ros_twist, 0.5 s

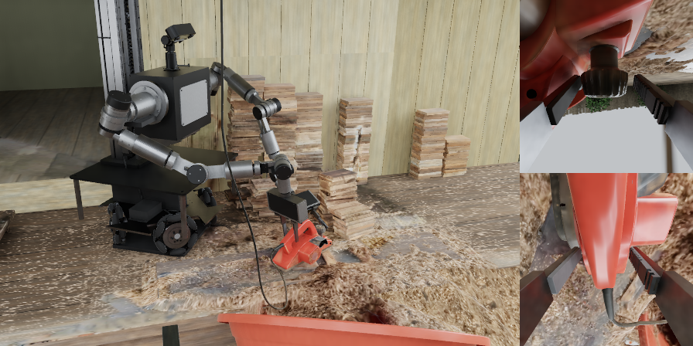R 508 -86 126, 9 16 -98, 88 -48 0, 52. L 581 68 97, 77 -45 -46, 51 86 2, 55. Camera 942 -1615 951, -32 88 -34, 94 34 0

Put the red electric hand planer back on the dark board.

right_twist: {linear: {x: 0.004, y: 0.000, z: 0.019}, angular: {x: -0.01, y: -0.01, z: 0.00}}
right_gripper: {position: 0.059}
left_twist: {linear: {x: 0.003, y: 0.009, z: 0.017}, angular: {x: 0.00, y: 0.00, z: 0.00}}
left_gripper: {position: 0.053}
